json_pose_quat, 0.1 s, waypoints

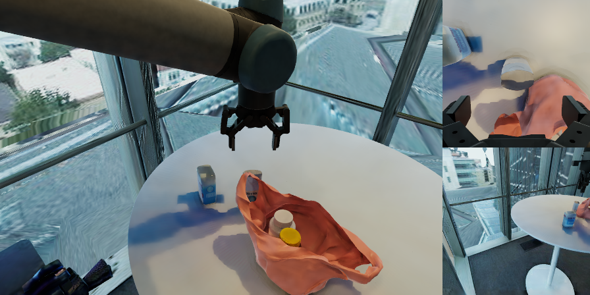R 618 -102 200, 0 0 -100, 66 -76 0, 85. Camera 179 -397 542, 62 56 -55, 66 -75 -2
{"arm": {"position": [0.618, -0.102, 0.200], "rotation": [0.000, 0.937, 0.350, 0.001], "gripper": 0.085}}

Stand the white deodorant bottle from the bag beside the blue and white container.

{"done": true}
